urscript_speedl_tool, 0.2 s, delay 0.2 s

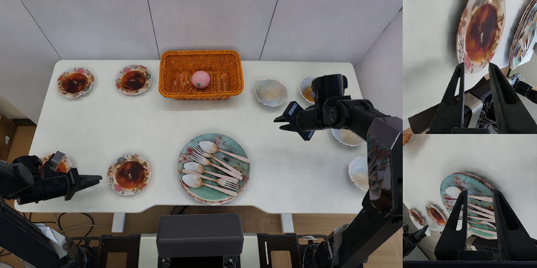R 234 702 365, -46 83 33, 68 56 -47, 27. L -315 793 220, 71 62 35, 57 -79 25, 27. Camera 856, 0 90 43, 100 0 0

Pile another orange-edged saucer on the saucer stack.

speedl(in_tool([0.000, 0.000, 0.000, 0.00, 0.00, 0.00]), a=5) # right
rq_move(182) # right
speedl(in_tool([-0.011, -0.046, 0.088, 0.00, 0.00, 0.00]), a=5) # left
rq_move(183) # left
